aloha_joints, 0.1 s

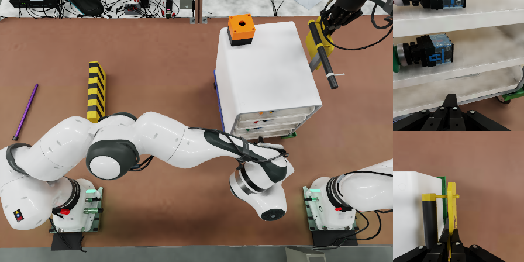R joints 18 -10 -6 -108 -1 98 7, 493 -424 417, 1 0 -100, 10 -100 0, 7. L joints -63 61 -45 -74 99 95 -120, 203 -235 136, 83 -13 -55, -15 -99 0, 0. Camera -98 20 1039, 36 0 -93, -1 -100 -1
[-1.098, 1.069, -0.786, -1.297, 1.719, 1.652, -2.097, 0.00, 0.321, -0.168, -0.111, -1.891, -0.017, 1.713, 0.123, 0.07]

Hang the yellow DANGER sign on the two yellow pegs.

[-1.098, 1.069, -0.786, -1.297, 1.719, 1.653, -2.097, 0.00, 0.322, -0.160, -0.102, -1.884, -0.020, 1.712, 0.135, 0.00]
